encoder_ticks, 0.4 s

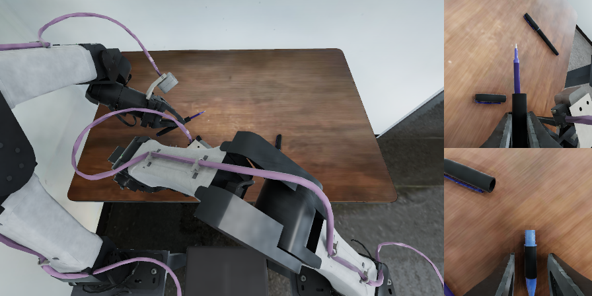R joints 66 136 102 -65 29 107, 242 94 17, 38 -32 -87, -63 -78 1, 27. L joints 3 111 77 -62 54 54, 340 132 127, -2 -81 -59, -74 -39 55, 12. Camera 53 1 555, 44 4 -90, 4 -100 -3
2797,3596,3211,1309,2375,3266,27,2082,3308,2925,1339,2660,2667,12

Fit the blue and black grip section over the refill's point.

2797,3600,3196,1324,2370,3268,27,2082,3308,2925,1340,2660,2667,0
